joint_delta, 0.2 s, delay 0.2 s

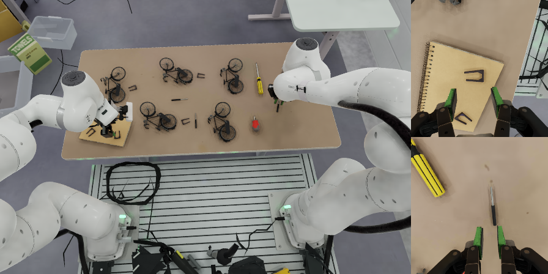R joints 51 -11 -43 -144 -11 135 37, 447 -349 63, 0 0 -100, -33 -94 0, 19. L joints -23 -30 19 -161 13 132 70, 347 371 72, 0 0 -100, -100 -8 0, 49. Camera -143 4 1028, 41 -2 -91, -5 -100 0

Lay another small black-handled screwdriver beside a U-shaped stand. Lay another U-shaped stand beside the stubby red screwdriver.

R505551483474539569457499 L497559512475501583503499
